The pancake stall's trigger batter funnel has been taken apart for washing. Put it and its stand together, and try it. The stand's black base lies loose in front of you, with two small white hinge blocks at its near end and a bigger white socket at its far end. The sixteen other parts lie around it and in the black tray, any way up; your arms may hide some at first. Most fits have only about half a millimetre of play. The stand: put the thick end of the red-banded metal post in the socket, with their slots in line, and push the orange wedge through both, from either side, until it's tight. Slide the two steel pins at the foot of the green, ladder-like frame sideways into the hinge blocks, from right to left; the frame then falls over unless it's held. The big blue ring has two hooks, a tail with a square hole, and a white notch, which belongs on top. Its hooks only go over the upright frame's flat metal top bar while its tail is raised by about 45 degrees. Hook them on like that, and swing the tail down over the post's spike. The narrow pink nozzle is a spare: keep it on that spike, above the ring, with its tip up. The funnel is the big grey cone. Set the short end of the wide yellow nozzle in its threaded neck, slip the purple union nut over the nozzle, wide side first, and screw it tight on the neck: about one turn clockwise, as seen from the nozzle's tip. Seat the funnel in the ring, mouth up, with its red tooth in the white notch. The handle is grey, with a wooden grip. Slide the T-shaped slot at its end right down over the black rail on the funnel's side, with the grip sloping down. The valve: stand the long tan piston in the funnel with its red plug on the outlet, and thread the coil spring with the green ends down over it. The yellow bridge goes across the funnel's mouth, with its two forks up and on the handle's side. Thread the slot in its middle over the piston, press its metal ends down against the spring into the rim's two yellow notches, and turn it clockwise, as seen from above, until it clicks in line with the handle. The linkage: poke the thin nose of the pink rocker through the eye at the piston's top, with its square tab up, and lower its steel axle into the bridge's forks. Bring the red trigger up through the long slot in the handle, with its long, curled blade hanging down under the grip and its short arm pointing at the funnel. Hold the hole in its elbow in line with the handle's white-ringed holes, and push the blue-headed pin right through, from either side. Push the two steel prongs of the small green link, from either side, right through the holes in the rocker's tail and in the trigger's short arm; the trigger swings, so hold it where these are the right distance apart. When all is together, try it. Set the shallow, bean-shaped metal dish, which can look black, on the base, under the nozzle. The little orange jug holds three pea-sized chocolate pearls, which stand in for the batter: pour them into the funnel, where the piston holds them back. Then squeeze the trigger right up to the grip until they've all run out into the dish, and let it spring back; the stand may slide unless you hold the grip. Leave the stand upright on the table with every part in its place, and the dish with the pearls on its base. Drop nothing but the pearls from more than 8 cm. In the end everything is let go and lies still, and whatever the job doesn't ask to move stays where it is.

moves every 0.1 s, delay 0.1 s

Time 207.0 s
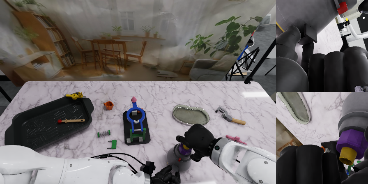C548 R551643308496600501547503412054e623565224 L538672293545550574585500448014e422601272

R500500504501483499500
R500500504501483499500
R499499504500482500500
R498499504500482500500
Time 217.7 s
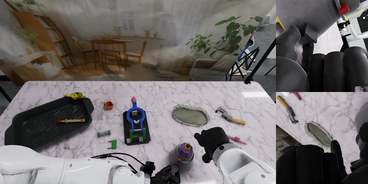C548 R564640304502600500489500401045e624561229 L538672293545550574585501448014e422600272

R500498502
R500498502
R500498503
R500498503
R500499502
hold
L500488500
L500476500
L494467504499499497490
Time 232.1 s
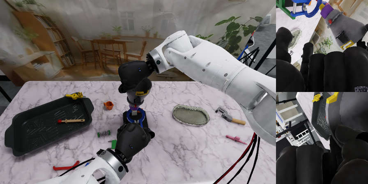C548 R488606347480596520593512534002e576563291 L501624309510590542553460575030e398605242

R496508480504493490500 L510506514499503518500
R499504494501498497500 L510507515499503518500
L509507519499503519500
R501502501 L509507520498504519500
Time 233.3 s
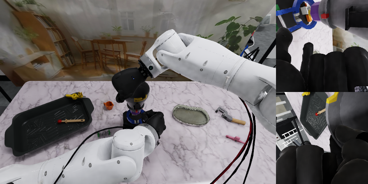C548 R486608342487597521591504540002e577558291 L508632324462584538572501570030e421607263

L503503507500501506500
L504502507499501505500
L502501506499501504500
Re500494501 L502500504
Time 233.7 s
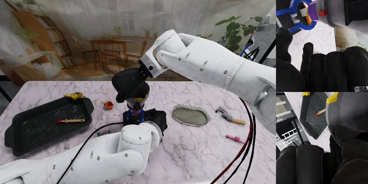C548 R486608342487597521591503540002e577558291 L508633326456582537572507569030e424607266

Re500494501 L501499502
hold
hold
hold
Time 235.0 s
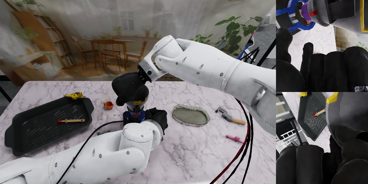C548 R486615342488597522591503540002e575559292 L509633327456582537572507569030e425606267

R500509499
R500508499
R500508500
R500509500
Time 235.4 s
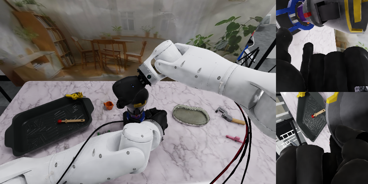C548 R486618342488597522592503540002e575560292 L509633327456582537572507569030e425606267

R500509500
R500509499
R500509499
R500506500
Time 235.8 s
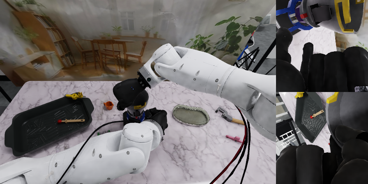C548 R486621342488597521591503540002e574562292 L509633327456582537572507569030e425606267

R500503500
hold
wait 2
R500504499
R500506499
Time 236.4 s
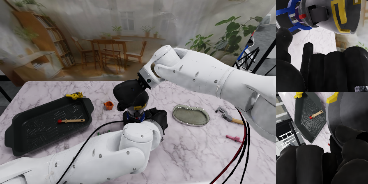C548 R486622342488597522592502540002e574562292 L509633327456582537572507569030e425606267

R500507500
R500508500
R500508500
R500508500
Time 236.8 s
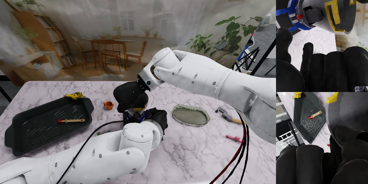C548 R486624342488597522592502540002e574563291 L509633327456582537572507569030e425606267

R500508500
R500508500
R500508500
R500508500
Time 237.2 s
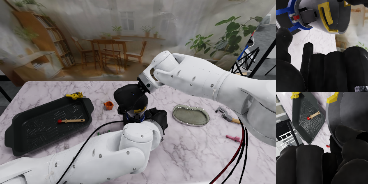C548 R486627342488597522592502540002e573565291 L509633327456582537572507569030e425606267

R500505500
R500502500
R501502500
R501502500
R501502500
R500502500
R501502500
R501502499
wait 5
R501501500500500499514
R501501500500500499507
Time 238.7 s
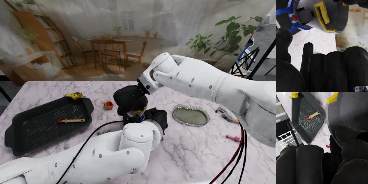C548 R486628342488597522591503540003e572565291 L509633327456582537572507569030e425606267

hold
hold
hold
hold
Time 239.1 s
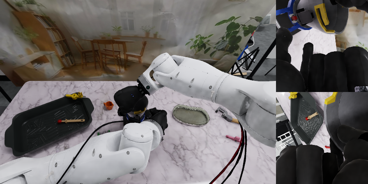C548 R486629342489597522591502540006e572565291 L509633327456582537572507569030e425606267

hold
R499498501500500500513
R499497502500500500513
R498496503500500500505
R498495503
R501486496
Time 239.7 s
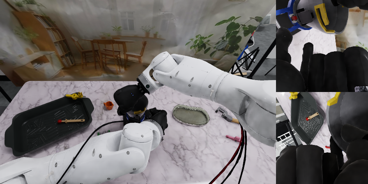C548 R486628343489597522591501540013e573564291 L509633327456582537572507569030e425606267

R505477490
R506471487
R505471486
R502482491
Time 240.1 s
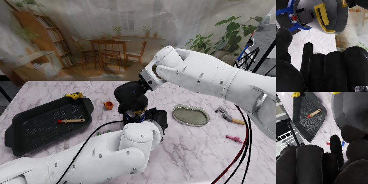C548 R488618338489597521592501540013e578561290 L509633327456582537572507569030e425606267

R500493497
hold
hold
hold
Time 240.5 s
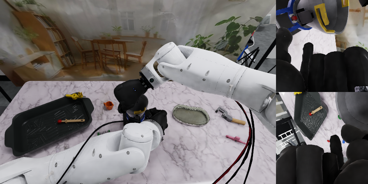C548 R488617337489597521591502541013e581560289 L509633327456582537572507569030e425606267

R514497506498505503521
R527494513497510505521
R532495516497512505511
R528494514497511506500
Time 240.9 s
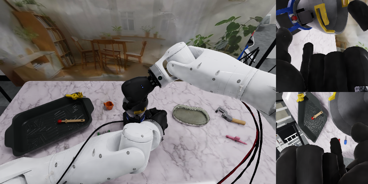C548 R497615342486597519595508530032e586561286 L509633327456582537572507569031e425606267

R529494514496511507500
R529495514496511506500
R530497515497511505500
R531497517497512505500
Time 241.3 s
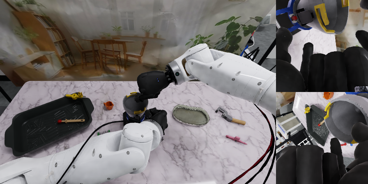C548 R508613347480597516597517515033e594562282 L509633327456582537572507569031e425606267

R528498516497511505500
R528500516497512505500
R530502517496514505500
R528503515497512503500
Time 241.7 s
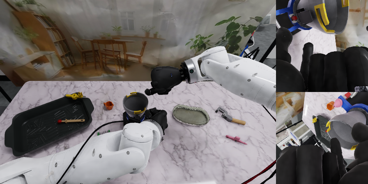C548 R520612353476596515597525496033e599564278 L509633327456582537572507569031e425606267

R527503515497511503500
R529503516496513505500
R528505515497512504500
R528506514497511503500
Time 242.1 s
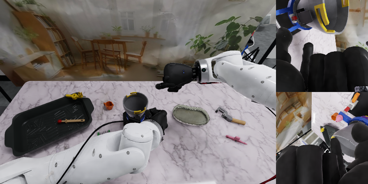C548 R531613359474595515593529479033e602566274 L509633327456582537572507569031e425606267

R530506515496513503500
R529506514497512503500
R529508512497512503500
R531508512496513503500
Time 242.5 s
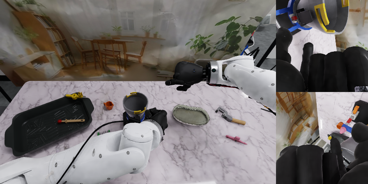C548 R541615364471595514587532463033e604567271 L509633327456582537572507569031e425606267

R531509511497512502500
R530509511497512502500
R532510511496513502500
R531510510497512502500
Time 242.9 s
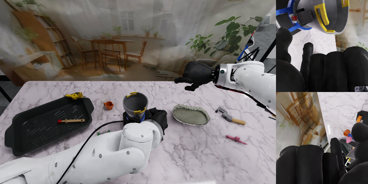C548 R554619369471595514578532446033e606569269 L509633327456582537572507569031e425606267

R531510508497512502500
R533512508496513502500
R532511507496512502500
R531512506496512502500
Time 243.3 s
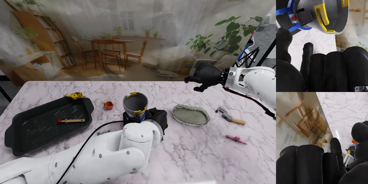C548 R566623372470594514566531432033e607570266 L509633327456582537572507569031e425606267

R533513505496513501500
R533514504497513501500
R533513503497512501500
R534515502496513501500
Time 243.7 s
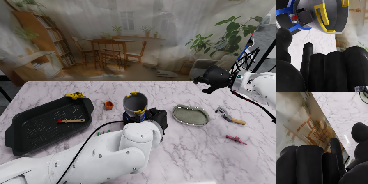C548 R578628373470594514553529420033e609571264 L509633327456582537572507569031e425606267

R533514502496513501500
R532514499496512501500
R533515498496513502500
R532515498496512501500
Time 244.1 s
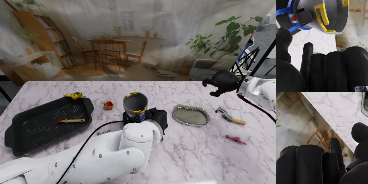C548 R591634374470594514536525410033e610573262 L509633327456582537572507569031e425606267

R531516496496512501500
R532515495496513501500
R532516494495512500500
R531516493496512501500
